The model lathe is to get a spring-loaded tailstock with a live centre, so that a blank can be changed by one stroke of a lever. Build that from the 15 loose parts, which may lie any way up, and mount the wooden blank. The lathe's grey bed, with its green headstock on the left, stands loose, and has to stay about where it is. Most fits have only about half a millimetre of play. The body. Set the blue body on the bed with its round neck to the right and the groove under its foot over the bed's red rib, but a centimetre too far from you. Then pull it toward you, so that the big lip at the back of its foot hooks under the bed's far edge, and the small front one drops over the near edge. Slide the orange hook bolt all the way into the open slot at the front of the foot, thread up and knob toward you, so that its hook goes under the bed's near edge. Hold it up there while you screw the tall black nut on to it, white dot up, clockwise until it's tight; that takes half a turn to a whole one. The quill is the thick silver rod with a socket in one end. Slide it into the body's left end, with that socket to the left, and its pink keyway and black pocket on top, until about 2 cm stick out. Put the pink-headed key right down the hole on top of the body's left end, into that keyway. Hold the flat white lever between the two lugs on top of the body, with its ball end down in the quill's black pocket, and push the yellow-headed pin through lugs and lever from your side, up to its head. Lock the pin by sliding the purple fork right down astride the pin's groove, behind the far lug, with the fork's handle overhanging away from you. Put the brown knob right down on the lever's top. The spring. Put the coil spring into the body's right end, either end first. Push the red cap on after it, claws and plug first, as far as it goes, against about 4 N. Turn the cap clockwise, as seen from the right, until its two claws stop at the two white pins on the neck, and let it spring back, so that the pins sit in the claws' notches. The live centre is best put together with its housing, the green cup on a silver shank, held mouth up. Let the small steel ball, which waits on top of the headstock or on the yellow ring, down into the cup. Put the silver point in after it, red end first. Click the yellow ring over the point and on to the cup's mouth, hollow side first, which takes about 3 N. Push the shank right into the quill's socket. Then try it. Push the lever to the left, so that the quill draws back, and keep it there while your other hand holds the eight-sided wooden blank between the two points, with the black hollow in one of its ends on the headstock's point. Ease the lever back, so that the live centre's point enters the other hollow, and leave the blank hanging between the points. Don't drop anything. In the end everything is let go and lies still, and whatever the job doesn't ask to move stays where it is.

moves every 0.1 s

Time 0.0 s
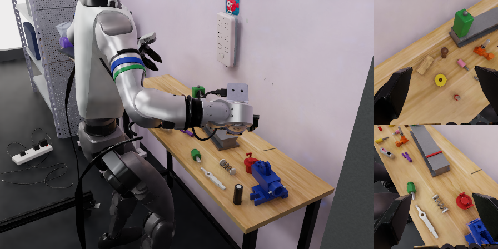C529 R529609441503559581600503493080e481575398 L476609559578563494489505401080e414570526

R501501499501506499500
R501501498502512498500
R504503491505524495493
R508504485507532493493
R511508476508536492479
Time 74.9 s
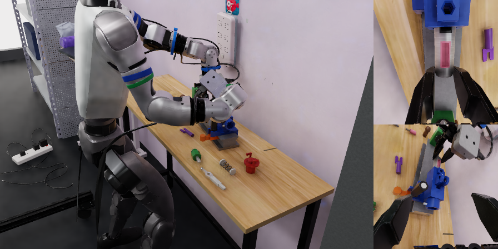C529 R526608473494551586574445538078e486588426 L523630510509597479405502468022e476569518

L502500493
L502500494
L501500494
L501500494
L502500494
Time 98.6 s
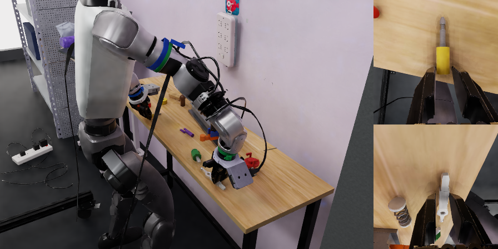C529 R522648431487597522415500447014e502574432 L466648524528593526568500427018e429572533

R499501500501500500483 L500500502501500500480
R499501500500500500489 L500500502500500500486
R499501500500500501489 L500500501500500500486
R499501499499500500489 L500500500500500500486
hold
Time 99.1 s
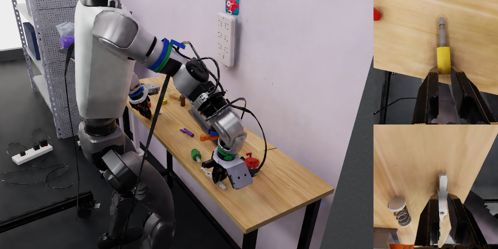C529 R522648431487596523415501447011e502574432 L466648525528592526568500426015e429572533

hold
hold
hold
R499497500
R499495500500500500490
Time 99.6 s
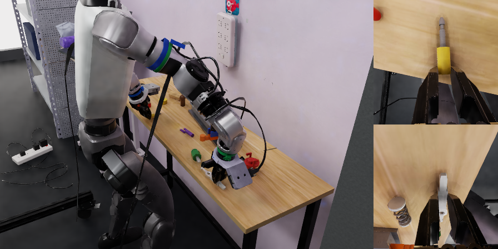C529 R522648431487596523415501447011e503574433 L466648525528592526568500426015e429572533

R499488499
R502481499
R503475498497500499490
R503472495495500499490
R503471492492500498490
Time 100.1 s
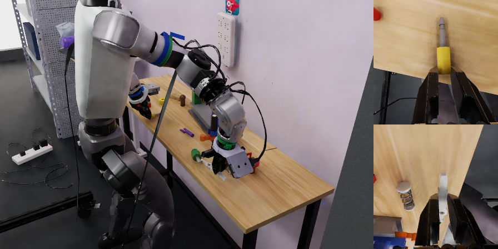C529 R522640432488597521415501448011e504570440 L466648525528592526568500426015e429572533

R504471490491500498490
R504477491492500498490
R504481492493500498490
R503489495495500499490
R503493497497499499490
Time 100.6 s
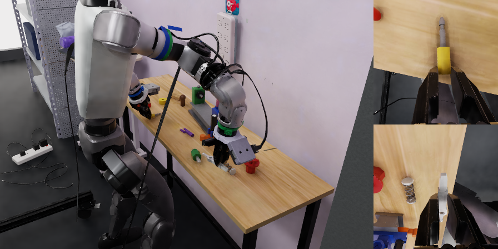C529 R523633430490599513415498448011e505566446 L466648525528592526568500426015e429572533

R503496497
R503496497
R502497497
R502497498
R502498498
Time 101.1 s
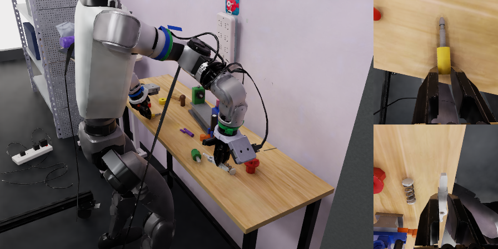C529 R523632429490599512415497447011e505566446 L466648525528592526568500426015e429572533

R502498499
R502498500
hold
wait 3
R501500500e500500500
R504499499500500498490e500501499
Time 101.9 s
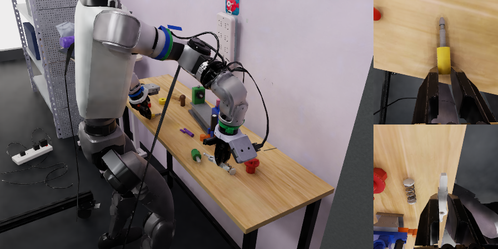C529 R523632429490599511415497447011e505566446 L466648525528592526568500426015e429572533

R509498498499500496490e500501499
R514497496499500494490e500501498
R517496494498499494490e500502496
R521495493498499492490e500503495
R525493493497498491490e500504495
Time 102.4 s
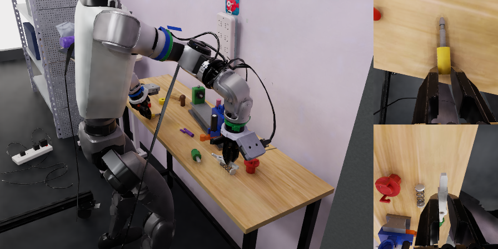C529 R530630427498600509416503446011e505566445 L466648525528592526568500426015e429572533

R528491493497497489490e500504495
R531489494497496488490e500504495
R532486495497496487490e500504494
R532484497497495487490e499504494
R533483499497494487490e499504494
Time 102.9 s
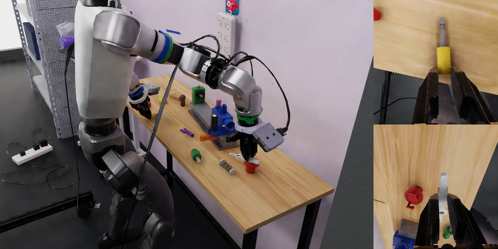C529 R542624425514599504421514440011e505567443 L466648525528592526568500426015e429572533

R532482501497493487490e500504493
R531481504497492487490e499505493
R529480507498491487490e499505493
R527480511498490488490e499505492
R524481514499489489490e499504493
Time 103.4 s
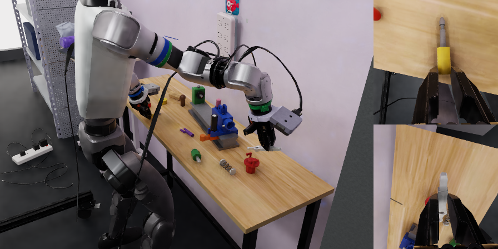C529 R554617427530595502433522429011e505569440 L466648525528592526568500426015e429572533

R520482518500488490490e499504493
R516484519500488492490e499504492
R512487522500487493490e499505492
R509489523501486495490e499504492
R505491524501486496490e499504493
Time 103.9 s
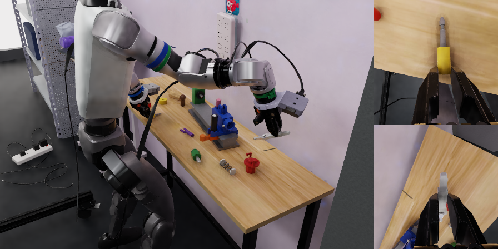C529 R560611434538592507451526417011e504571437 L466648525528592526568500426015e429572533

R500494524502487498490e498504493
R496497525502487499490e497505494
R494498523503488500490e498505493
R491500522503488502490e498504494
R489502521503489503490e498504494
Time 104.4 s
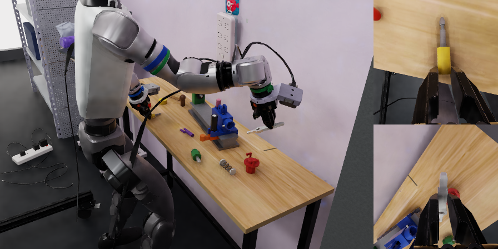C529 R558611443535593513467526409011e503572434 L466648525528592526568500426015e429572533

R487504519503490504490e498504495
R486505517503491504490e497504495
R486505515503491505490e498504495
R486505513503492505490e498503495
R487505510503494505490e498503495
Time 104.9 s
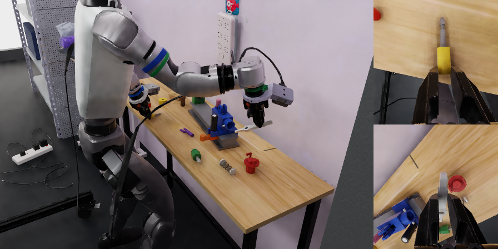C529 R551614450525595518481523405011e503574432 L466648525528592526568500426015e429572533

R487505509504495504490e497504496
R490503507503497504490e498503497
R492502506503498503490e498502497
R494501505503499503490e499502498
R496500503504500502490e499502498
